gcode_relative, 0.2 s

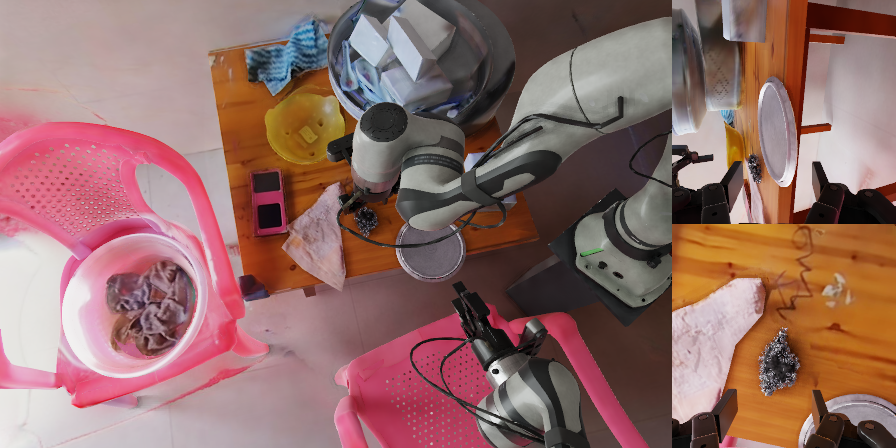R 386 -88 99, 0 -1 -100, -25 -97 1, 65. L 124 -125 40, 89 -26 -39, -37 12 -92, 62. Camera 144 196 1090, 24 -19 -95, -62 -78 0

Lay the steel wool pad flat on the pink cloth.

T1 G91 G1 X0.0 Y0.3 Z-12.6 A0.0 B0.0 C0.0 S64.6
T2 G91 G1 X13.6 Y-5.8 Z-8.7 A-0.6 B-2.2 C0.1 S62.3
